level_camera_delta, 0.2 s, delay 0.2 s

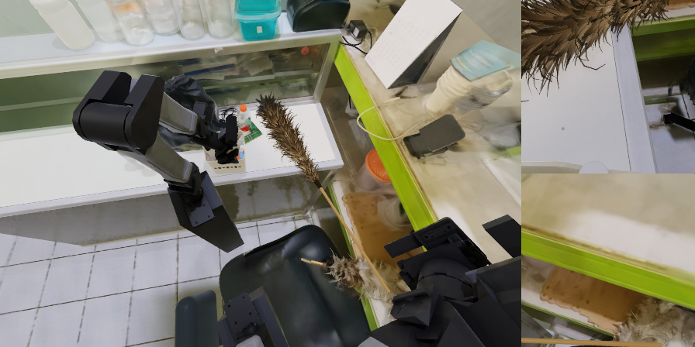R 280 395 10, 67 65 36, 47 0 -88, 74. L -96 665 402, 74 67 9, 6 7 -100, 52. Camera 778, 0 90 44, 100 0 0

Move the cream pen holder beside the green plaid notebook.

R500500500500500500500 L500502492495499500461
